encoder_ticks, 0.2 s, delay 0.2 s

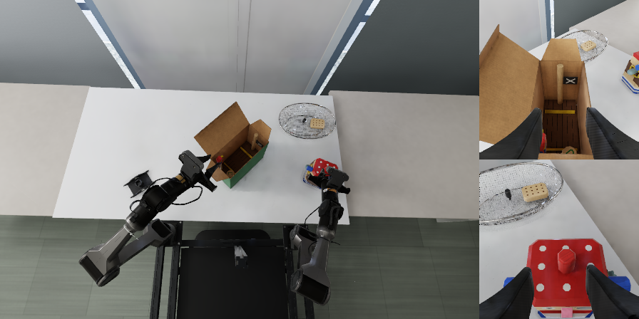R joints -22 51 -30 11 22 -12, 256 -393 215, 76 -27 -60, -34 -94 0, 44. L joints -43 56 -61 -4 36 1, 236 82 374, 66 -60 -45, -67 -74 0, 38. Camera 0 0 1108, 32 -2 -95, 3 -100 3
1799,2623,1711,2172,2299,1913,44,1562,2683,1351,2001,2460,2054,38

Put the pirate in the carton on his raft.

1776,2652,1728,2213,2267,1867,45,1573,2652,1346,2005,2508,2052,38
